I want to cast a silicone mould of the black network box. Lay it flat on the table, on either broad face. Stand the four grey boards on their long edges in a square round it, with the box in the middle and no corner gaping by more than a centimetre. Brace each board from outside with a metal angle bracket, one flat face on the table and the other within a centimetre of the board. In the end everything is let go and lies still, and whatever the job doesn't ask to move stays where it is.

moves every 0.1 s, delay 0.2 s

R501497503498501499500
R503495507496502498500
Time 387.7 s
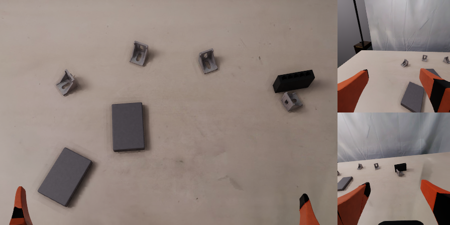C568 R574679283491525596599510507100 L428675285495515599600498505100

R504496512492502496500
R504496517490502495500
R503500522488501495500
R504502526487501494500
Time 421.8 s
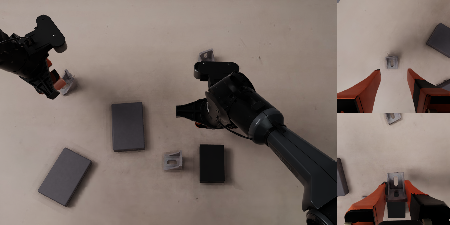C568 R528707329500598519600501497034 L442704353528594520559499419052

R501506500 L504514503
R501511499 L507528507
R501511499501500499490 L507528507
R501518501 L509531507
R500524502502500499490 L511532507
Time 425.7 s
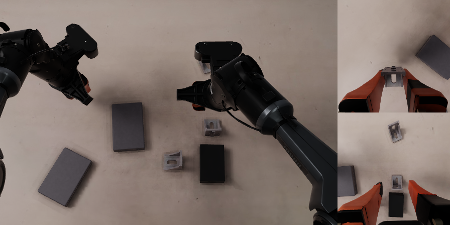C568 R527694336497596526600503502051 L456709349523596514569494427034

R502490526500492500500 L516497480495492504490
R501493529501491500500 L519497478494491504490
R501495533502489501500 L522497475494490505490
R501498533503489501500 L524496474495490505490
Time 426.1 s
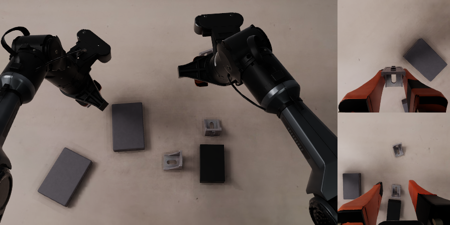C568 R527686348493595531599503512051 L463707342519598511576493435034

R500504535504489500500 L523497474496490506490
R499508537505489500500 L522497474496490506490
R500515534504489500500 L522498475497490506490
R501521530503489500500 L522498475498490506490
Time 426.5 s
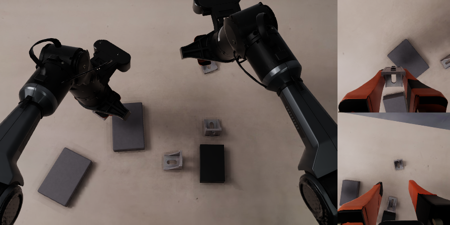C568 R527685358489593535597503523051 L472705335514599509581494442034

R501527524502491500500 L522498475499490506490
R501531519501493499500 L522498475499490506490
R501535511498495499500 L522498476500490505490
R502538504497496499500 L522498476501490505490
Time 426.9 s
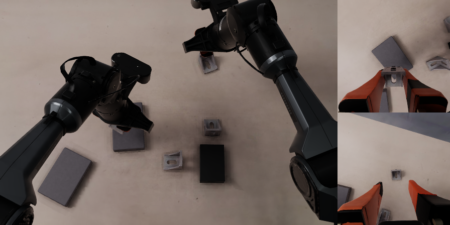C568 R528692367487592537594500533051 L481704327508599509587497451034

R502531501497498500500 L522499477501490505490
R502525500497499500500 L522499477502491505490
R500515500 L522500477503491504490
R498508500 L522499477504491504490
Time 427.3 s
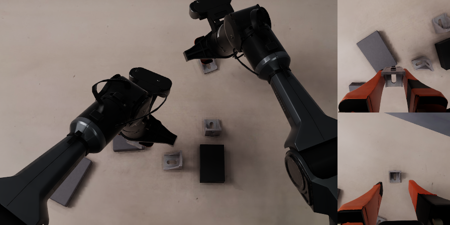C568 R529702368487593534593499537051 L490703319503599510591501460034

R498505500 L523499478504490503490
R498504500 L523499480505490503490
R498504500 L525501481505491502490
R498505500 L526502483506491502490
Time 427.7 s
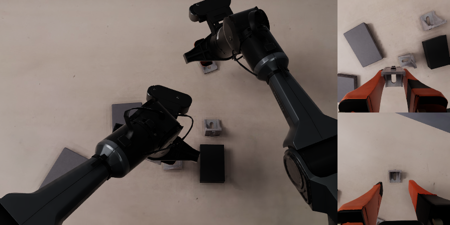C568 R529703368488594533593499537051 L499703311499599514595505468034

R498505500 L530502484507491499490
R499504500 L531502485508491498490
R499502500 L530504484507491498490
L530505484507491497490
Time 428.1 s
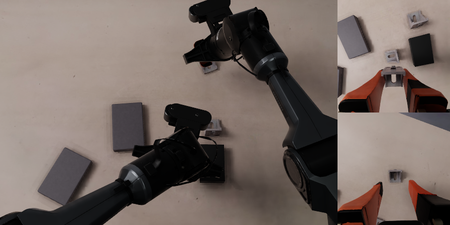C568 R528704367488594532593500537051 L508703303498598520597506477034

L528505484507491497490
L525506486506492497490
L520505490505493498490
L517506494505494498490
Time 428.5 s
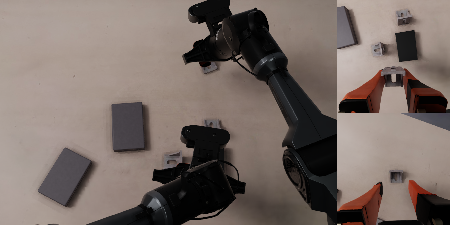C568 R528705368487594532593500537051 L518703296500596527599504487034

L514506496504495498490
L511506498504496499490
L510505499504497499490
L509505500503498499490
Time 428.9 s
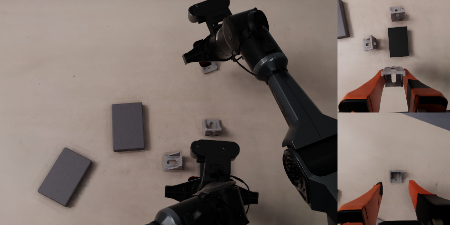C568 R528705368487594532593500537051 L523704292501595530600501493034

L507504502503499500490
L505506502502498500490
L503508501502498501490
L503509500502498501490
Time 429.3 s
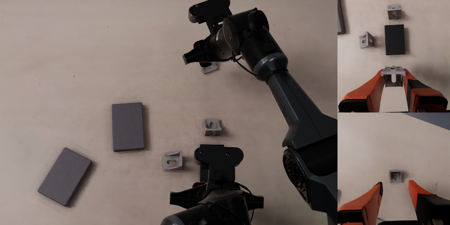C568 R528705368487594532593500537051 L525705290502595532600499495034

L501508501
L500506503
L499506504
L498506504
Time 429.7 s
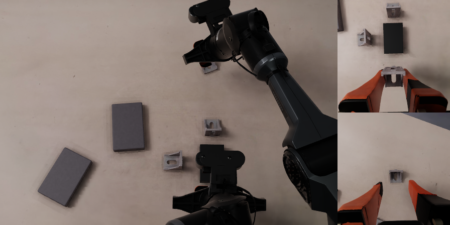C568 R528705368487594532593500537051 L526706289503595533600498497034

L498506504
L498506504
L499505504
L499503502
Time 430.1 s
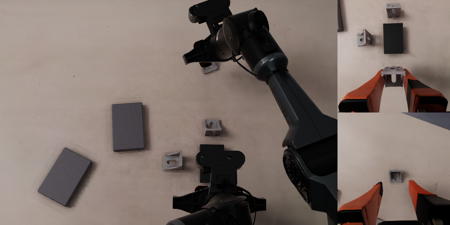C568 R528705368487594532593500537051 L526706289502594533600499497034

hold
hold
hold
hold
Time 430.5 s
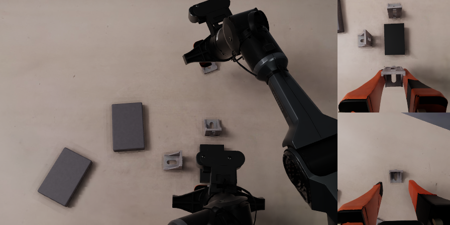C568 R528705368487594532593500537051 L526707290501594534600500497034

R498507505501500500500 L501508500
R496514510502500500500 L501517499
R494524513 L500526498
R493530515 L499531497
R493528514 L500529498
R493525512 L501525499
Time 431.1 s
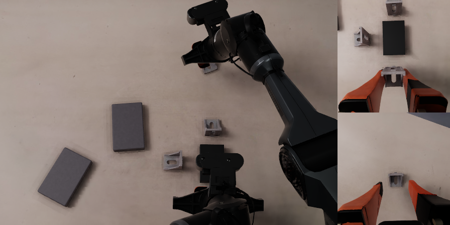C568 R527710370487594533593500537051 L526712290501594534600500497034

R494516509 L501517499
R495508507 L500511499
R496503503 L499505499
R498502500500500500500 L499502499
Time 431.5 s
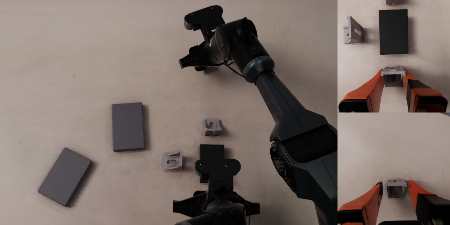C568 R527719373487594532593500537051 L526720290501594534600500497034

R498501499
R498501498
R499501498500500499460
R499501498500500499460
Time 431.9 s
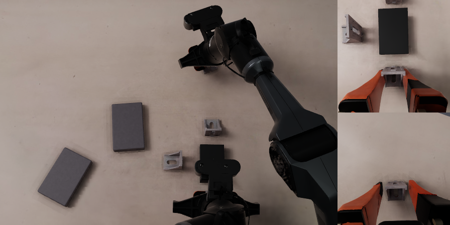C568 R526720373487593533593500537051 L526720290501594534600500497034

R498501498500500499462
R498500499500499499466
R499500499500500499466
R499500499500500500466
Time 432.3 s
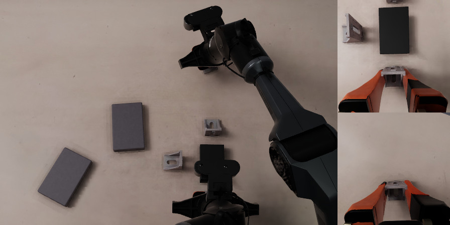C568 R526720373487594533593500537034 L526721289501594534600500497034

L500500500500500499519
L500500500500500499519
L500499501500500499517
L500498501
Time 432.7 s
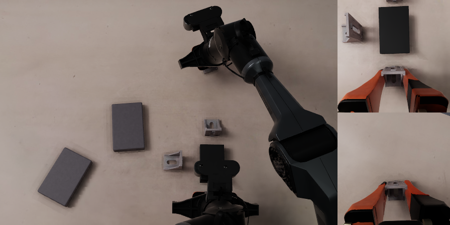C568 R526720373487594533593500537034 L526721289501594534600500497042

L500498501
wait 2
R500492500 L502491499
R499483500 L503484498
R499475498500499500490 L502476497
R499467498500498501490 L502471496499500499500
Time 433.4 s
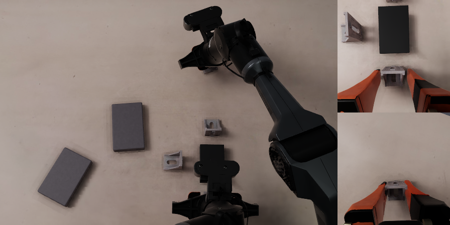C568 R526720373488594532593500537034 L526720289502594534600499497052

R504467491499494500490 L501463500499500498500
R509469483497490499490 L500458504500500497500
R512476482496490498490 L499462506
R513483479496488498490 L494463512499499498500
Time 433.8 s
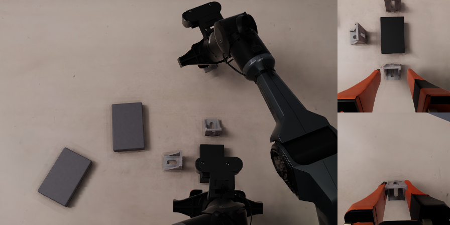C568 R526713370487594530591500541034 L527711289503594534600498497052

R513486477496487498490 L489463516499499498500
R511486475496486498490 L487462518
R511486475497485499490 L483465521498499498500
R510487474497484499490 L479468524497499499500
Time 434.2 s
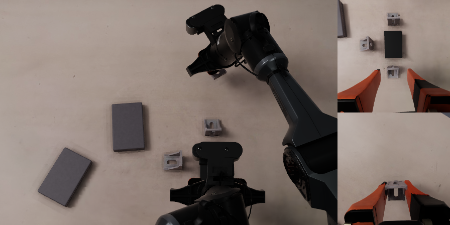C568 R529708363486596523585499553034 L525700293506594534600495497052

R509489478498486500490 L480475521497499499500
R509489478499486501490 L478479522497500499507
R510489477500484501490 L477481523497500499507
R511489473500482502490 L475483525497500499510
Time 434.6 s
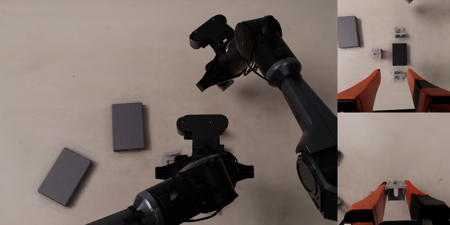C568 R532706354484597517575501566034 L519691300506594533600494499053

R511489472501481502490 L475485525497499499507
R511491471501481502490 L475489523497499499511
R511492471502481503490 L476491522497499499509
R511493470502481503490 L475494521497499499512
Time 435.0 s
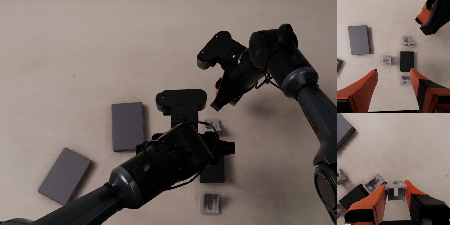C568 R535704343480598511560503580034 L510687309506595530600493501065

R511494470502482504490 L475496521497499499509
R510495470503482504490 L474504521496500500511
R510496471503483505490 L474512521495500501508
R510497471504483505490 L474515519495499501510
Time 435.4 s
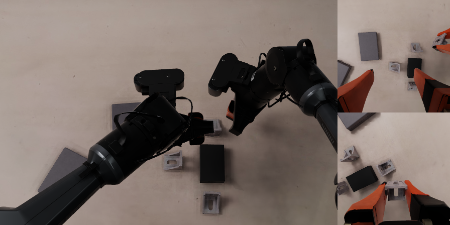C568 R539703331476597505541505591034 L502686316506596527600493503080

R510497471505484505490 L474518517494499501506
R510499470505484505490 L474522515494499501506
R510500471506485505490 L475524513494499501500
R509502474506487505490 L478527509493499501500
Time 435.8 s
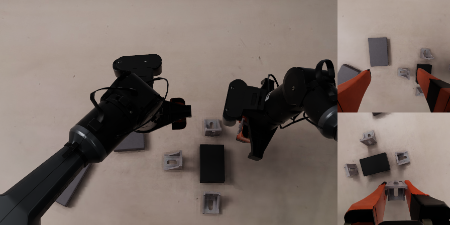C568 R542703319471596502523505597034 L493688323505597524600494505091

R508503480506489504490 L482527505493499501500
R506502487505492503490 L487524502494500501500
R504502494504495502490 L491521500495500501500
R502501498503498502490 L494519499495500501500
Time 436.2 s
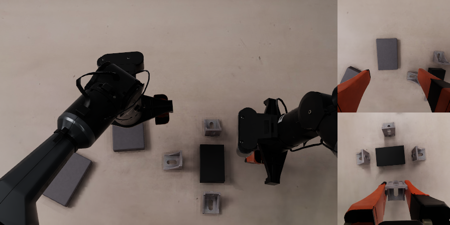C568 R545705310467594501507501600034 L485695326503598518600496507093

R501501500502499502490 L495518498496500500500
R501501501 L496516498496500500500
R501501501 L497515498496500500500
R501501501 L498514498497500501500
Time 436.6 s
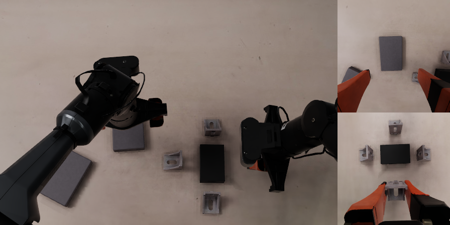C568 R546706307466594502503499600034 L482699325501599514600498507093

R500501501500500501490 L498514497497500501500
R500501502 L498514497497499502500
R500500502 L500511498
R500500503 L500508499
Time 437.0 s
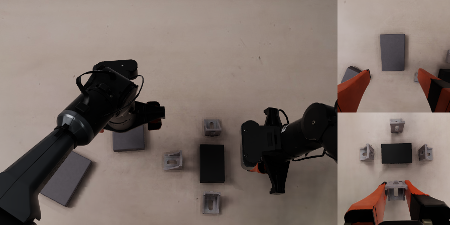C568 R546707306466594501502499600035 L481702324500599512600499507093

R500500503 L500506499
R500500502 L500505500
R500500502 L500505499
R500500502 L500505499
R500500502 L500504500
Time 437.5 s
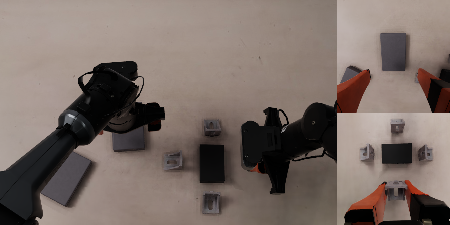C568 R546707306466594501502499600035 L481703324500599511600499508093

L500503500
hold
hold
hold
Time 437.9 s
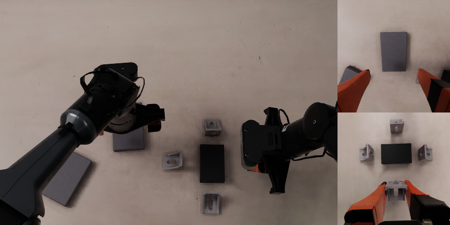C568 R546707307465594501503499600035 L481705324499599510600500508093

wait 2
R499505501 L499509502500501500500
R497511501 L499519503501501500500
R496520501 L499530504
R496528498 L499537504
R498529496 L499535505
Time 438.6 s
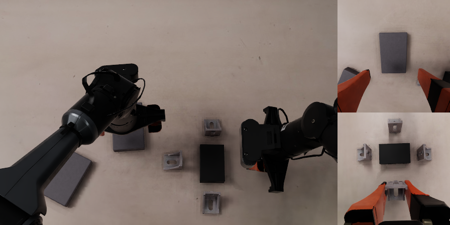C568 R545709308465594503503498600035 L481708324499599510600500508093

R498527495 L499530505500500500500
R498518496 L498520504
R499512496 L498513503
R499506495 L499506501
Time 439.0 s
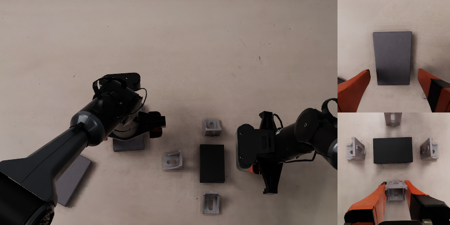C568 R545717309465594503504498600035 L481719325499599510600500508093

R500503495 L500503500
R500502494
R500502494
R500502494
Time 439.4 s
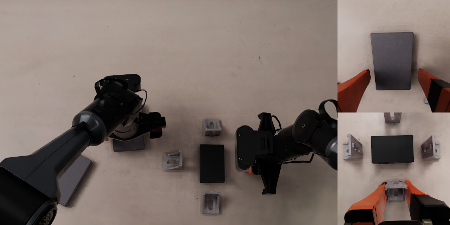C568 R545719309465594504503497600035 L481720326499599510600500508093

R500502494
R500502495498499500518
R500501497499499500518
R500500498499500500516
R500500498
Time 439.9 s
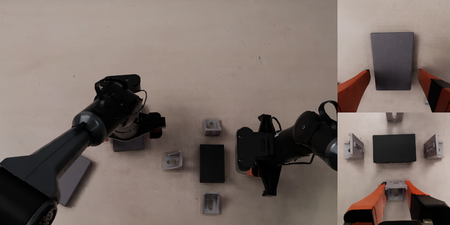C568 R545719308465594503503498600042 L481721326499599510600500508093

R500500498
hold
hold
R501494500 L500500500500501500460
R502487503501500501500 L500500500500501500460
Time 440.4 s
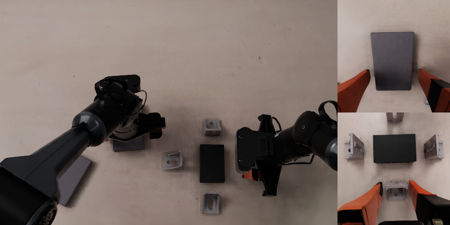C568 R545719308465594502503498600051 L481721326499599510600500508093

R503478504 L500500500500501500460
R505471505 L500499500500500500460
R503463501504498499500 L499493501500500500460
R501457497505495499500 L499487502501499500460
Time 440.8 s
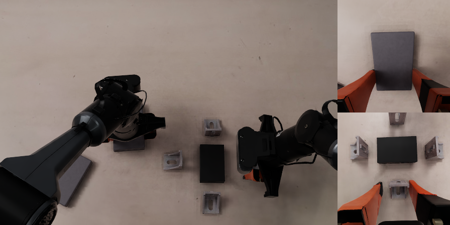C568 R545716307464593501503500600051 L481721326499599510600500508069

R499461496505495499500 L499485502
R498462489508492497500 L501477500501501498490
R497462483510489495500 L504469498501502497490
R496462481513487494500 L509466490499507494490
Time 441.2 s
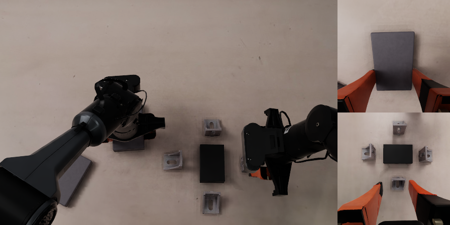C568 R546705305465594503498496600051 L481720325498600510600501508069

R495465480514486494500 L512466482497511491490
R495469484516487495500 L517467476496516488490
R494471488518487496500 L518469472496518486490
R494473488518487496496 L519470471497519485490
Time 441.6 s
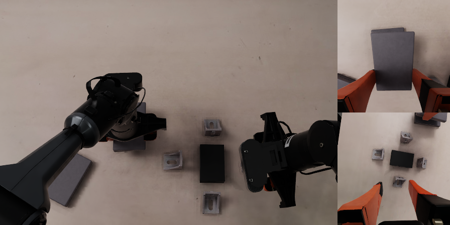C568 R544693299469594511483483597051 L483712322505600508600495499069

R493474488518487496500 L520471472499519485490
R493475489518487497495 L521472473500519484490
R492476490519486498500 L521472473501519484490
R491477490519486499495 L521473472501519483490
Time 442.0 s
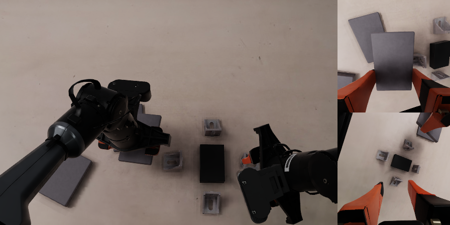C568 R541684292471593523464467588047 L489704312522598501595479477069

R491477491519486499500 L521473473502518483490
R491478491519486500495 L522473471503519483490
R490478491519486501500 L524473470504519483490
R489479490519485501500 L524473472506518482490
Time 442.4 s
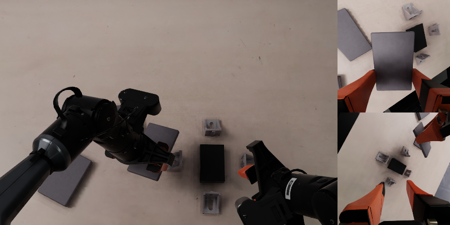C568 R538679288468589532453456576042 L495699304536593496585465461069

R489479490519485502500 L524473475507517482490
R488479490519486503500 L524474476508517482490
R488479491518486503500 L524474477509516482490
R487480492518486504500 L523475476509516482490
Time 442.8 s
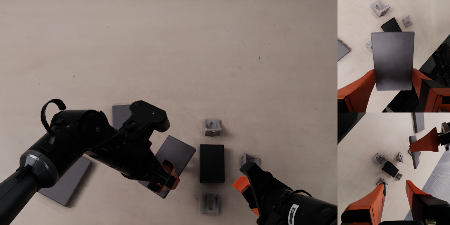C568 R535674283462583540441444559040 L501693296550586491569454444069

R488482492516487504500 L521476477509514483490
R490485495514490504500 L516479482507511486490
R490487497512491504500 L514482485507509488490
R490488498511492504500 L513484488506507489490
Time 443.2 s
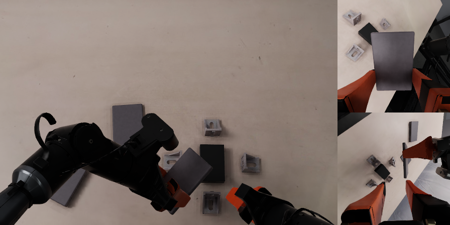C568 R532670278454576545434436540040 L507688288562577488550448431069

R490489498510493504500 L512485488506507490490
R491489499510494504500 L511485490505506491490
R493490500508496504500 L508486493504504493490
R493493502506497504500 L507489495503503494490
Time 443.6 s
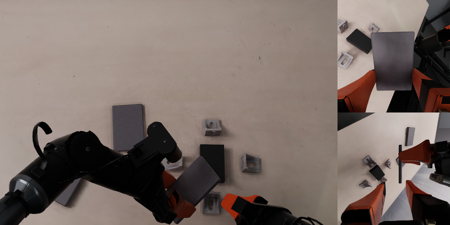C568 R530669276448571547432432527040 L510685284568572486539448424069

R492495503504498504500 L506492496502502494490
R491497504504498503500 L506493496502502494490
R490497504504498503500 L506494496502502495490
R492496503503499504500 L505493497502502496490
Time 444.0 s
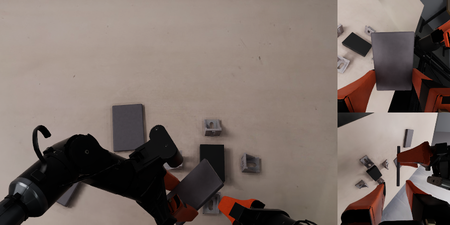C568 R529669276446569548432431523040 L511685283571569486535448422069

R494495503503499503500 L504493498501501496490
R495495503502500503500 L504492498501501497490
R495495503502500503500 L504492499501500497490
R495495503502500503500 L504492499
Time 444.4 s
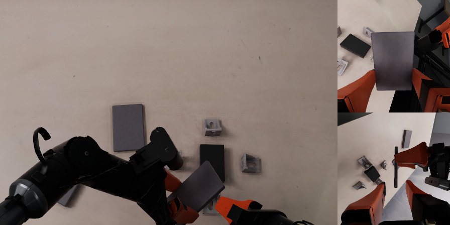C568 R528669276445568548432430521040 L511685282571569486533449421069

R496495503502500503500 L503492499
R497496503 L503493499
R498497502 L502495499
R499499501 L501497499
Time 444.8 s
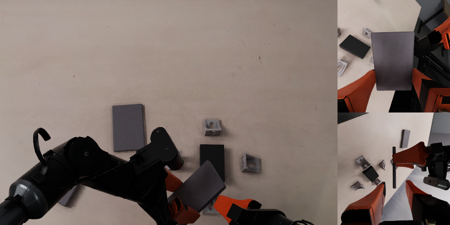C568 R527669277443566549434428520040 L512685282572568486533448421069

L500498499
hold
hold
hold
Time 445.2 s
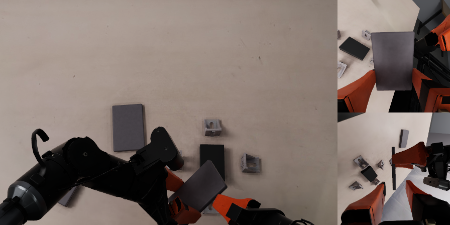C568 R527668277443565550434428519040 L512684282573567486532449421069

hold
R496506505499501500500
R492512509498502501500
R488517513
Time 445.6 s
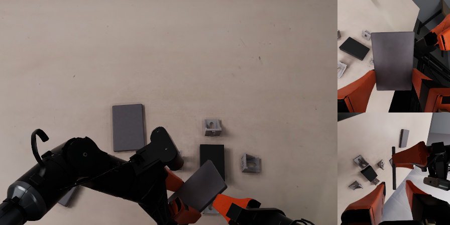C568 R527668277443565550434428519040 L512683282573567486532449421069

R486519514
R486516513500500501487
R487513511500500501487
R491508508500500501493
